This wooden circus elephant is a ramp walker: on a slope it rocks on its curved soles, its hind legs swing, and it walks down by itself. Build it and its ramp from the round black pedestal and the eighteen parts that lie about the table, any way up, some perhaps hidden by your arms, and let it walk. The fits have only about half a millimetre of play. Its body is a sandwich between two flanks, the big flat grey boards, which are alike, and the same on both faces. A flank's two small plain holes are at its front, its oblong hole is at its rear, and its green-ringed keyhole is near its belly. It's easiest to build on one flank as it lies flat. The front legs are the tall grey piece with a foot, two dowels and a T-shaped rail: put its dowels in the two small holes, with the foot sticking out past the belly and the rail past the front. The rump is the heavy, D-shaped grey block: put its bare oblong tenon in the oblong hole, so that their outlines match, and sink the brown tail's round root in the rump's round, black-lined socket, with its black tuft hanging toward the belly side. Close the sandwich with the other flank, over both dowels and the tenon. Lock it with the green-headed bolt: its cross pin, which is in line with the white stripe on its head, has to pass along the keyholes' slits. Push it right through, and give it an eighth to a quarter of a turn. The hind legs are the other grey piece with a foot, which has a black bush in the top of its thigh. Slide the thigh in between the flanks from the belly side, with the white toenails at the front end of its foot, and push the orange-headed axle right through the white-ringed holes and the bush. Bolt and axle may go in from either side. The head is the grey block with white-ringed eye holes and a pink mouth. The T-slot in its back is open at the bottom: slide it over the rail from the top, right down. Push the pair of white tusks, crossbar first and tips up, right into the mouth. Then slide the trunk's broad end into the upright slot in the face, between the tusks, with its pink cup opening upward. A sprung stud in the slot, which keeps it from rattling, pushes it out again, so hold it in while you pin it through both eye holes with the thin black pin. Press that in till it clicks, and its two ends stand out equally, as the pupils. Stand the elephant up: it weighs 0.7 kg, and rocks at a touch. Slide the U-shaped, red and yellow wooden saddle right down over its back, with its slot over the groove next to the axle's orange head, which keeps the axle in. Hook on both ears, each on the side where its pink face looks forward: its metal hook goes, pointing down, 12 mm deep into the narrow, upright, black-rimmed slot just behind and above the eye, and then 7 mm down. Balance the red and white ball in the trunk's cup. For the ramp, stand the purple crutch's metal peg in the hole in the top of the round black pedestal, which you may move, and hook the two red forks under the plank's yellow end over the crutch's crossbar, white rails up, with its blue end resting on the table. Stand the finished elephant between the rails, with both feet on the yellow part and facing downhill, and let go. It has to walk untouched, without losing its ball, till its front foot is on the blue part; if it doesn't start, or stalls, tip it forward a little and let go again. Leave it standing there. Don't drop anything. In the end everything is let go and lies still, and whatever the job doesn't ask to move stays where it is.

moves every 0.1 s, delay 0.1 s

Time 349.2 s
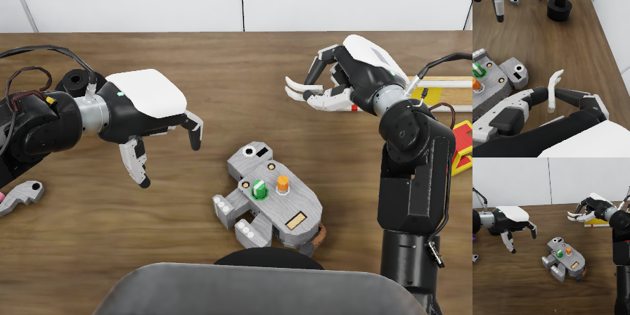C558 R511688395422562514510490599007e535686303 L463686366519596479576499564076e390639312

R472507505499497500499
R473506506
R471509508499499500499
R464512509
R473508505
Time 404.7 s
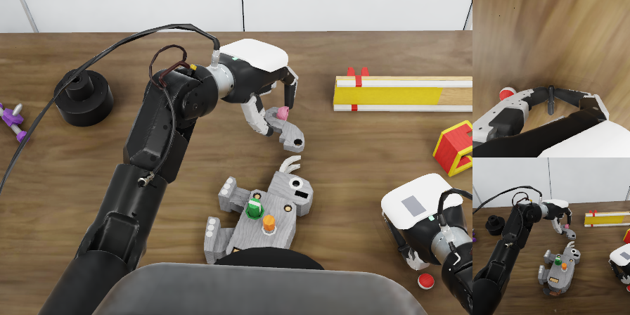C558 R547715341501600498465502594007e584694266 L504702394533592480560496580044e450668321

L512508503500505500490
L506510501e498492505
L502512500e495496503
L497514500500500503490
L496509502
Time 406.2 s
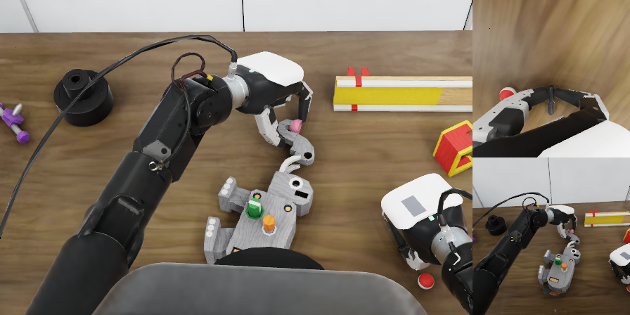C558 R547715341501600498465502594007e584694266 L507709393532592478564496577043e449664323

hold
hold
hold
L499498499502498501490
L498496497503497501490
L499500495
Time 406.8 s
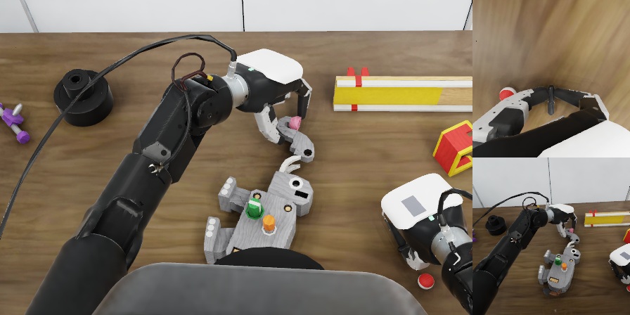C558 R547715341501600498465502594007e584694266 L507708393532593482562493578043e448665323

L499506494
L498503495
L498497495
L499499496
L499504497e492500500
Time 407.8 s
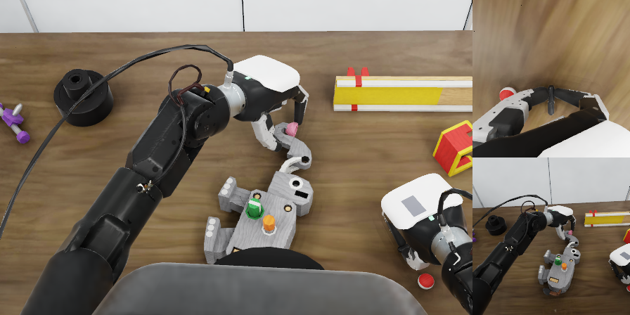C558 R547715341501600498465502594007e584694266 L506708390532593483562493579043e443669320

L500501498
L500501498
L500501498
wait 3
L499501496
L498501492499500499490
L497501491498500499490
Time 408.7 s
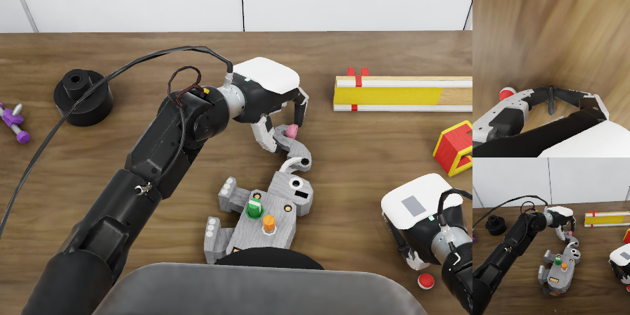C558 R547715341501600498465502594007e584694266 L505709388532593482562494578043e443670320

L497501494
L498500495
L498500494499500500490
L497501493
L498501496
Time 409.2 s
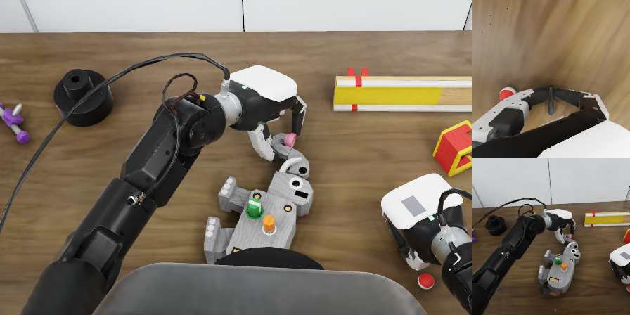C558 R547715341501600498465502594007e584694266 L504709385532593480562496578043e441672318

hold
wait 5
L499499500
L499499500502500500490
L499501500
L498503499
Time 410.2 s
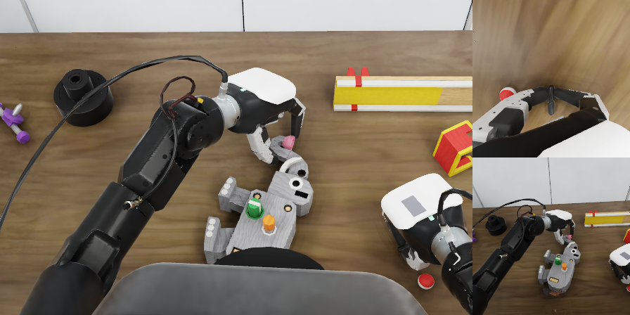C558 R547715341501600498465502594007e584694266 L504709384532592480562495578043e440673317

L498500498
L499496498500500500490
L500499498
L501504498
L500501498
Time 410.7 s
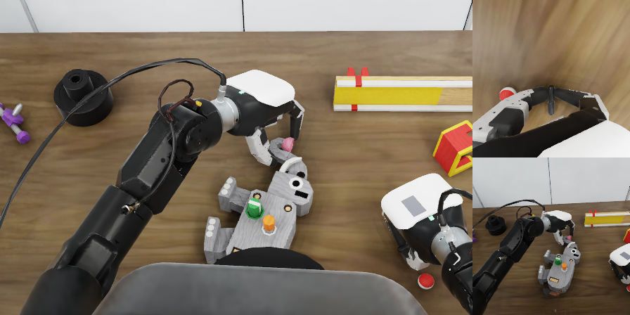C558 R547715341501600498465502594007e584694266 L504709384533592480562495578043e439674316

L498496498
L499498498
L500503498
L500505499
L499501499
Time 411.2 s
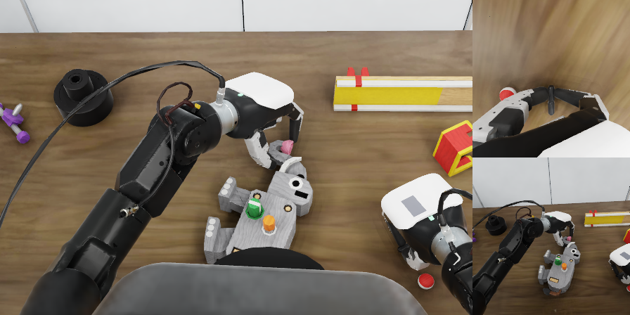C558 R547715341501600498465502594007e584694266 L503709383533592480562495578043e439674316

L498498500
L498498500
L499499500
hold
hold
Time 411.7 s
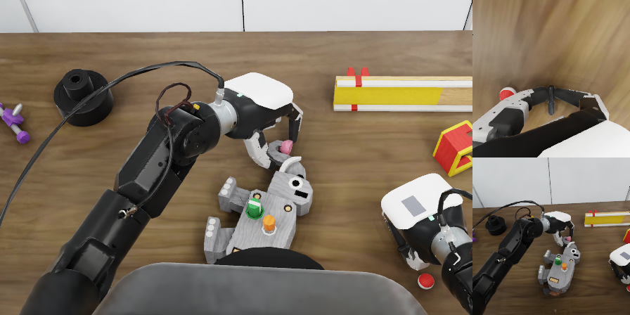C558 R547715341501600498465502594007e584694266 L503709382533592480562495578043e438675315

hold
L498500498
L497500495502500500490
L496501495
L497502497
L499501499
hold
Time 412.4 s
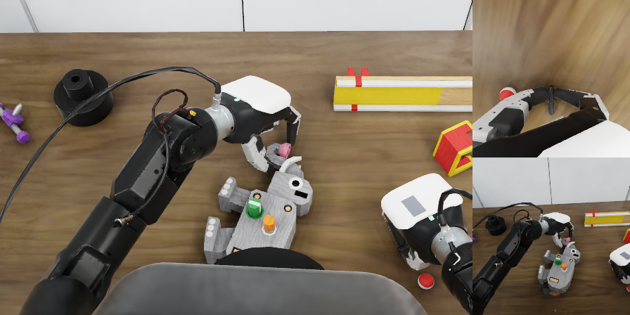C558 R547715341501600498465502594007e585694266 L502709381533592482562493578043e437676314

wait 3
R499487501500500501499
R498474502499500503499
R491471509498499510499
R486472518498499515499
R486476521497500517499
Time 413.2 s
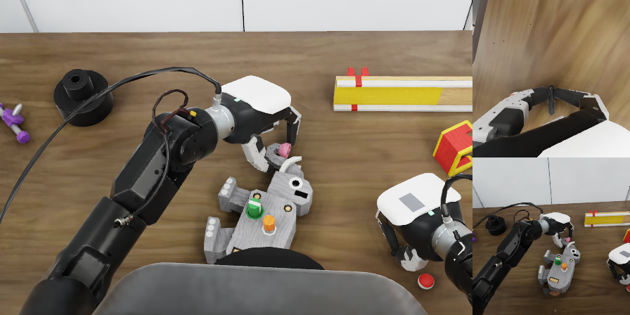C558 R542710340489599488462507592007e585693271 L502709381533593482562493578043e437676314

R487479522496501518499
R487480522496501518499e504491519
R486481522497501518499e505490518
R488482521496501517499
R487483520495501517499
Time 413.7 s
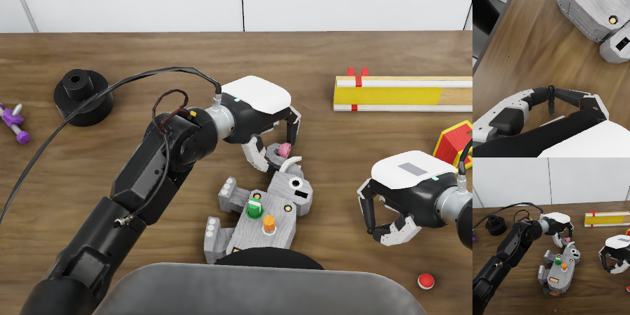C558 R534705345462589476459506591007e585690278 L502709381533593482562493578043e437676314

R487482521496501518499
R484481520496500518499e496495515
R484483520496500518499e498494515
R486484520496501517499
R486485519495500517499
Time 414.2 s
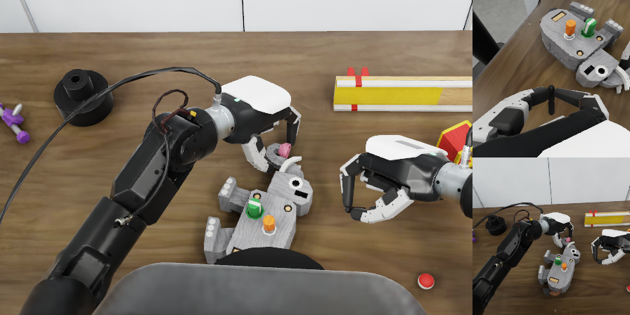C558 R525700351435567465456504590007e582689284 L502709381533593482562493578043e437676314

R483484518494500518499
R483483520495501519499
R483482519495501519499e490496515
R483483518495500519499e491495515
R484486518495500516499
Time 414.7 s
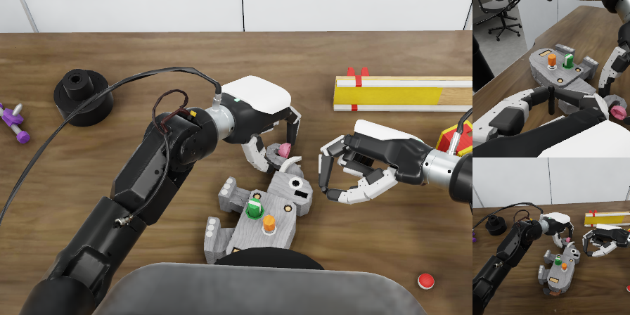C558 R516694356418537456453501588007e576689290 L502709381533593482562493578043e437676314

R490491514497501510499
R490489512498500510499
R490486512498500511499
R491487513498501511499
R493489509500501507499e497496508
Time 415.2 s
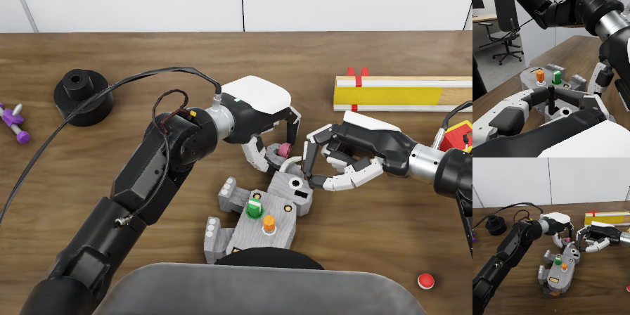C558 R511692360413517453452499588007e571689294 L502709381533593482562493578043e437676314

R495493509500501506499e499496507
R495496509500500505499
R494497509499500506499
R493496509499500507499
R495495507500501505499
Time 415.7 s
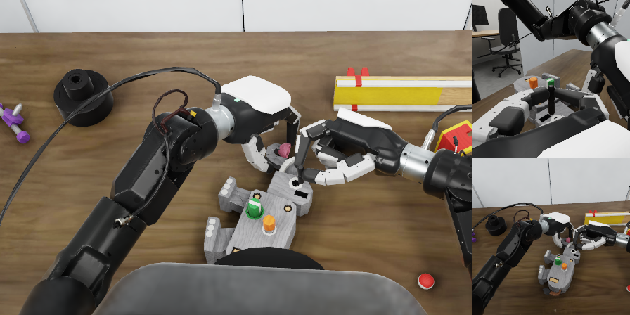C558 R508692362412506452452498588007e569689296 L502709381533593482562493578043e437676314

R498496506
R500497505
R501496505
R501495505
R501493505
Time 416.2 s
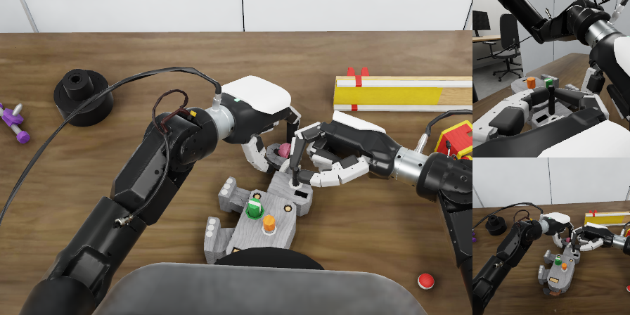C558 R507693362412504452452498588007e567689297 L502709381533593482562493578043e437676314

R501493505
R501493505
R501493505
R500494504
R500496503
R500498502
hold
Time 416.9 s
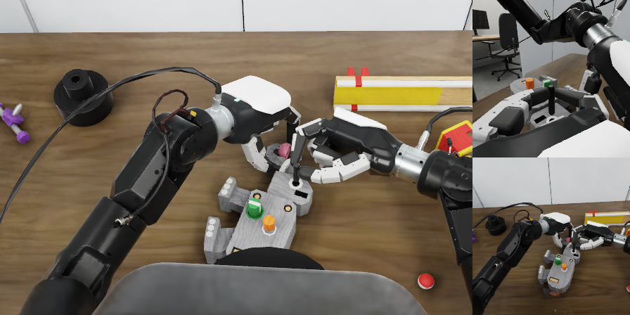C558 R507692363412504453452497588007e567688297 L502709381533593482562493578043e437676314

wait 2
R500502502496500500499
R500504504492499500499
R500503504493499500499
R500505501496499500499
R499507499
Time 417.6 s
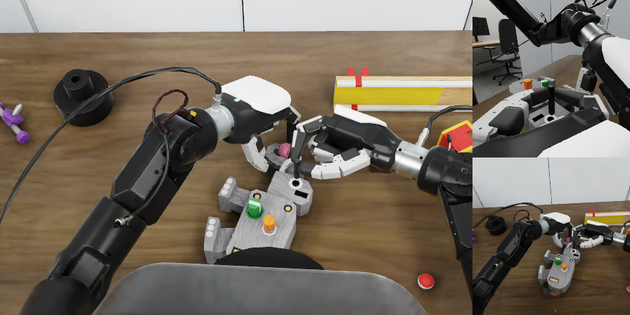C558 R508692365412501453453501588007e567687299 L502709381533593482562493578043e437676314

R499509498
R499506498
R499503498
R499502498
R500502498
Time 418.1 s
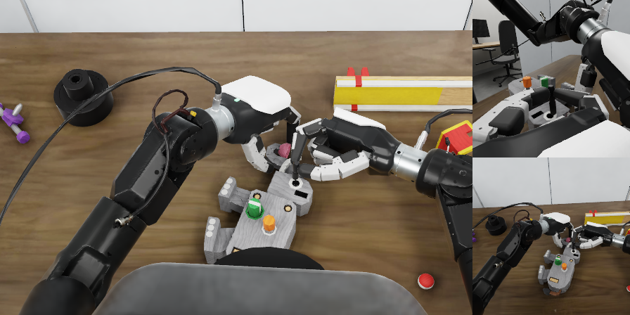C558 R508694365412500453453502588006e566687299 L502709381533593482562493578043e437676314

R500502498e505498500
hold
R500502500
hold
hold
hold
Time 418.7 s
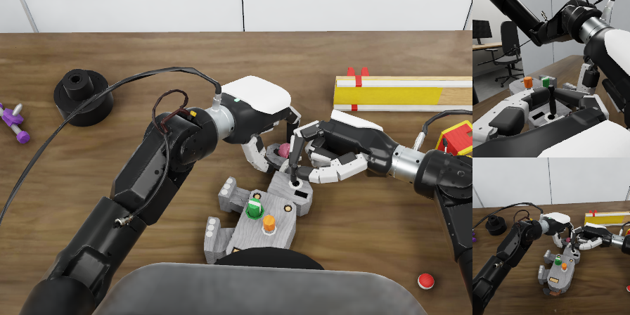C558 R507695364412500452452503588006e567687299 L502709381533593482562493578043e437676314

hold
hold
hold
hold
R501502500501501499500
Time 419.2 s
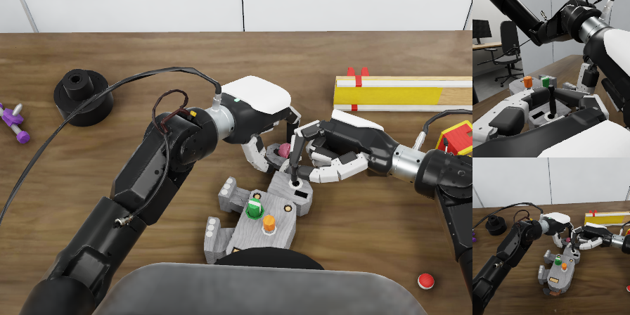C558 R507695364412500452452503588006e567687299 L502709381533593482562493578043e437676314

R502505500
R501508499
R499510498
R499508498
R499505498
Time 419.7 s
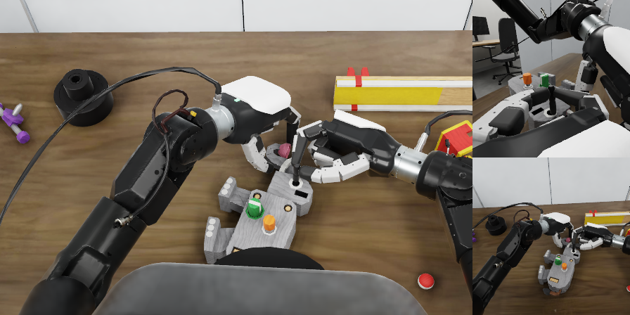C558 R508696365412501453453501588006e567687299 L502709381533593482562493578043e437676314

R499505498
R499505498
R499505498
R499505498
R499505498
R499504499
R500504499
R500504499
R500504499
R500503499
R500503499
R500503499
R500503499
R500503499
R500503499
R500503499
R500502499
R500503499
R500503499
R500502500499492500500
R500501501498485501500
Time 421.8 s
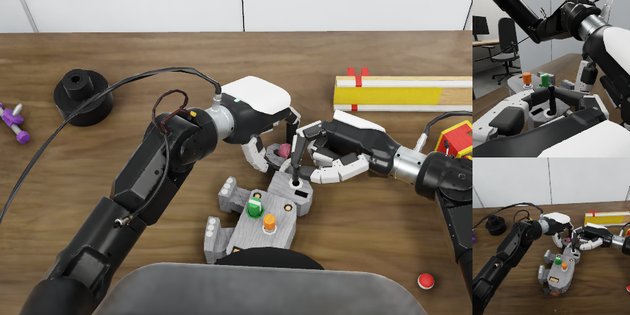C558 R508696365413500450450500587006e567687299 L502709381533593482562493578043e437676314

R501502503498496499500
R502503504498511498500
R503503499499518499500
R504499496501518501500
R501493497502503503500
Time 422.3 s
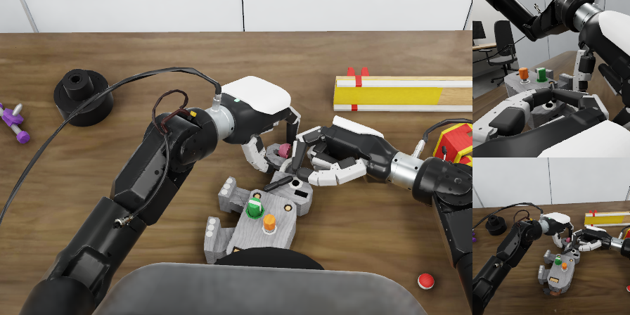C558 R507700365408502460461505592000e566687298 L502709381533593482562493578043e437676314

R499492497502488504500
R500492502501489502500
R499492506501496501500
R499491505
R500491504
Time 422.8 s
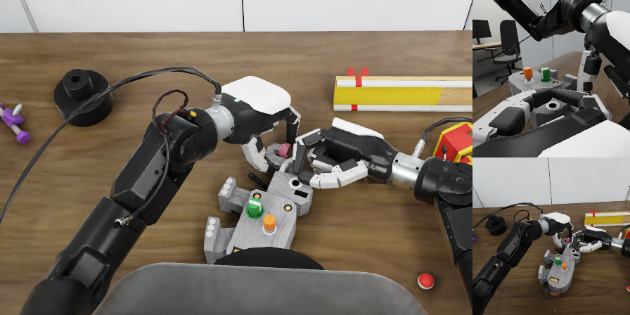C558 R508700364412500452452504588000e566687299 L502709381533593482562493578043e437676314

R500491503
R500491503
R500492503
R500494502
R500495501
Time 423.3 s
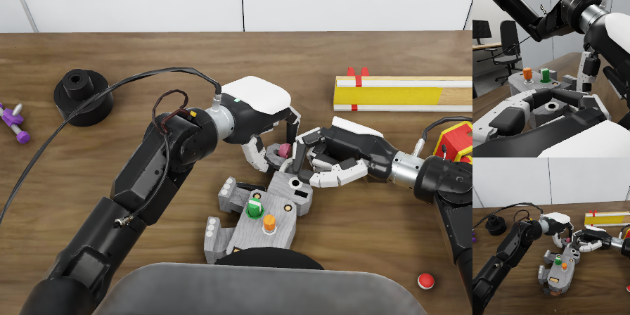C558 R508699365412499452452504588000e566687300 L502709381533593482562493578043e437676314

R500497501
R501498501
hold
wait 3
R512492504
R523483508
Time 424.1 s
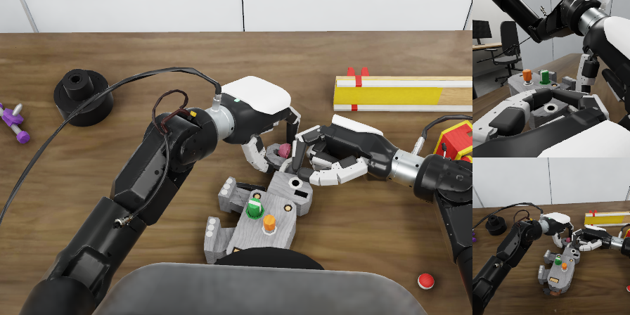C558 R508698364413499451451503587000e567686300 L502709381533593482562493578043e437676314

R526482511
R526478506
R525474499
R522476496
R523477495e528491493 L498500496
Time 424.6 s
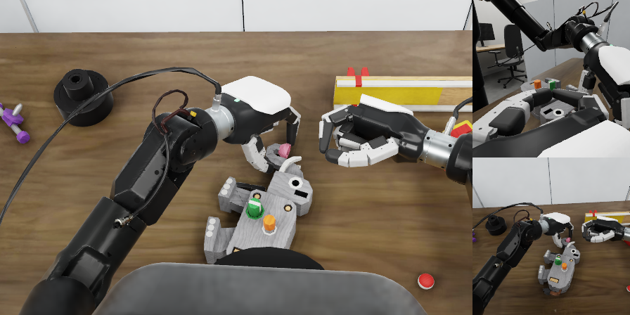C558 R518687366413499451451503587000e574682301 L502709381533593482562493578043e437676314

R524476494e531489493 L497500493
R523481495 L496501492
R523480495 L495502491499499500490
R522477495 L495502491
R521477494 L496502491
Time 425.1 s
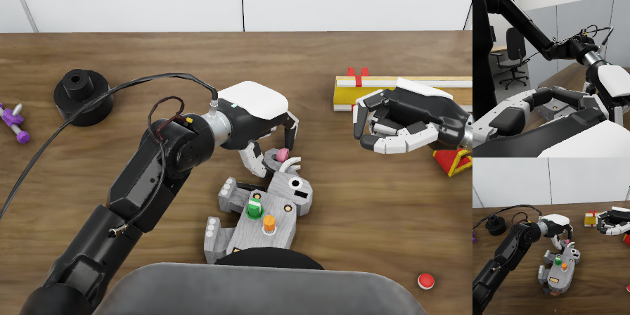C558 R529674363413499451451503587000e586678298 L501709378534592482561493579043e435678312

R514487498e519488497 L497502494
R506496500e513490499 L496502492499500501490
R501504500 L494502488
R499503499 L493503486498500501490
R500501500 L493503486
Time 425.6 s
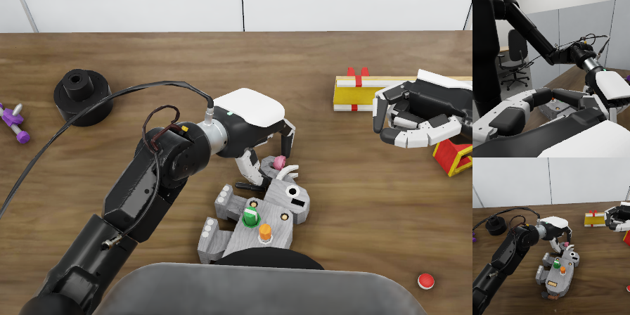C558 R533671362413499451451503587000e592674297 L499709374533592481561494579043e433680309

L496502490
L496502491
Re506494500 L496502491
Re507493501 L496503490
R500502500 L497503493
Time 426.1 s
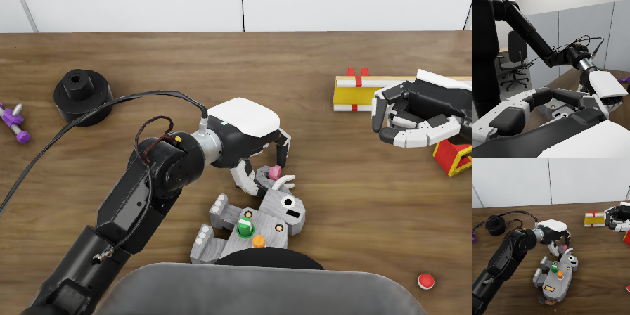C558 R533671362412499452452503588000e592674297 L498709370534592481561494579043e431682307

L497502493498500501490
L496503492
L496503491
L496502493
L497502495
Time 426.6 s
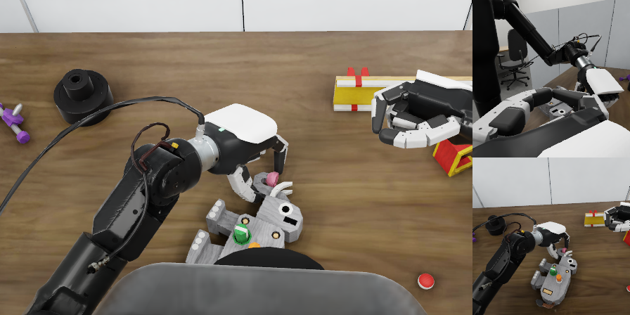C558 R533671362412499452452503587000e593673297 L497709368533592480561495579043e429683305

L498502497
L499502498
L499502498
L499502498
L499502498
L499502499
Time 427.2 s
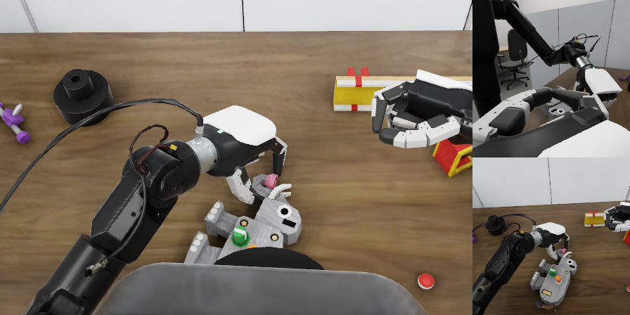C558 R533671362412499452452503588000e593673297 L496709367533592480561496579043e429683305

L499502499
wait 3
L502500502500502500490
L504499505500504499490
L505499507501505498490
L506497509502505498490
L504497508502502499540
L502498506501500499540
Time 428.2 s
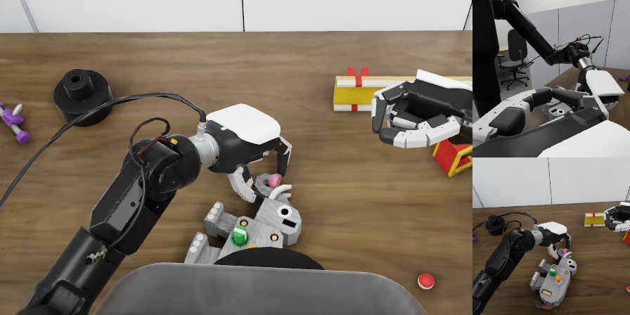C558 R533671362412499452452503588000e593673297 L498710368532592477566496575046e429682307

L502497504501499499523
L502496504502500499506
L503495504
L503495504
L502497502
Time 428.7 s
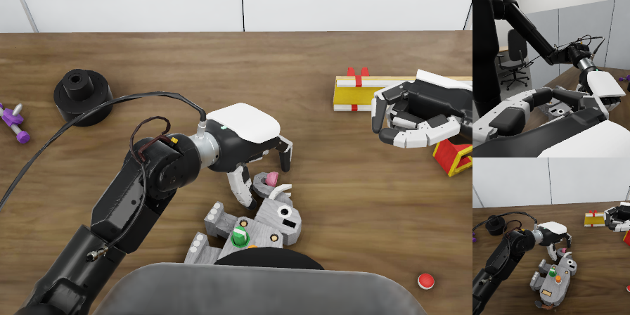C558 R533671362412499452452503588000e593673297 L497710369532592477566496575068e429681307

L498488504
L494480506
L490469509
L487462511
L491473508
